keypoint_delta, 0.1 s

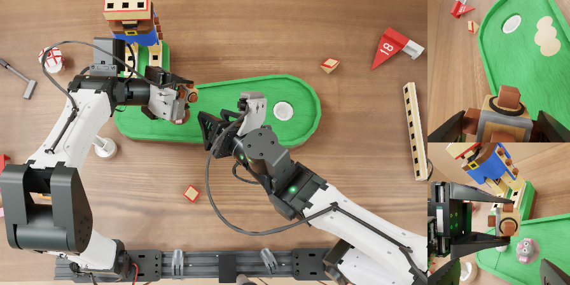R -6 701 264, -58 33 74, 74 60 31, 59. L -68 747 334, 83 52 20, -17 58 -79, 54. Camera 907, -1 96 28, 100 1 0

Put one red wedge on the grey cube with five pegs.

R493506512501505496493502492 L506503498513480501507494480
